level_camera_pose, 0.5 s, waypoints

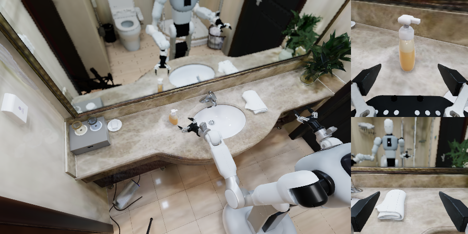R 865 971 737, -31 -2 95, 95 -1 31, 103. L 65 1113 708, -62 40 68, 74 0 68, 103. Camera 1217, 1 83 56, 100 -1 0
R716743434469498595595499531103 L516778427438540568574500568103

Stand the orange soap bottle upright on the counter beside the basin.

L497791446437541566572500569103
